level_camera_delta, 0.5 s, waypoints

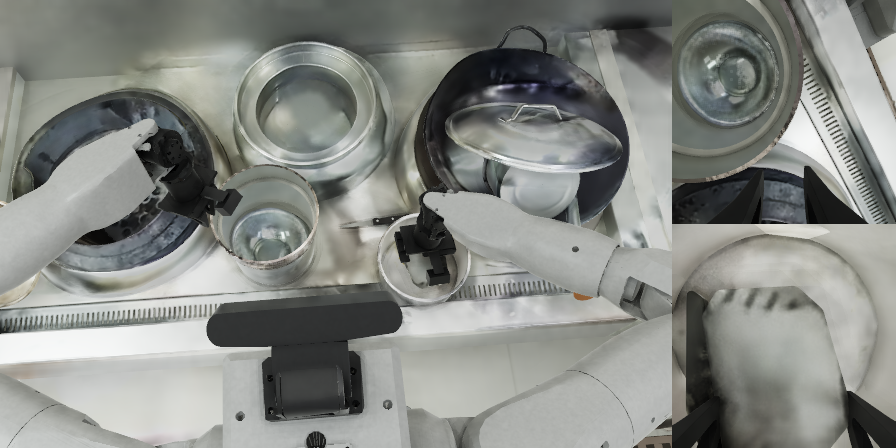R 172 1240 444, -4 99 -10, -98 -5 -17, 73. L -255 1036 450, 19 96 -18, -42 -9 -90, 24. Camera 1336, -1 92 39, 100 1 0

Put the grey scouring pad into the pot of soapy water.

R501525499499499498493 L500500500500500500502
